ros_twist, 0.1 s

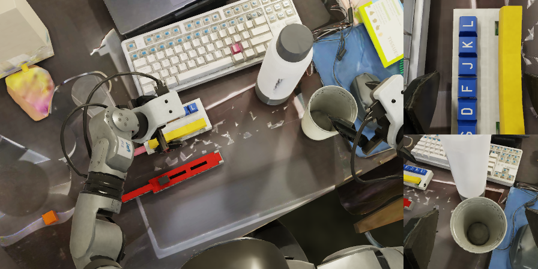R 237 -271 202, 72 36 -59, 41 -91 -5, 80. L 336 16 26, 6 -58 -82, -100 -10 0, 80. Camera 108 26 984, 19 -6 -98, -30 -95 0

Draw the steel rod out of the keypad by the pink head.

right_twist: {linear: {x: 0.000, y: 0.000, z: 0.000}, angular: {x: 0.00, y: 0.00, z: 0.00}}
right_gripper: {position: 0.080}
left_twist: {linear: {x: 0.000, y: 0.004, z: -0.003}, angular: {x: 0.00, y: 0.00, z: 0.00}}
left_gripper: {position: 0.080}
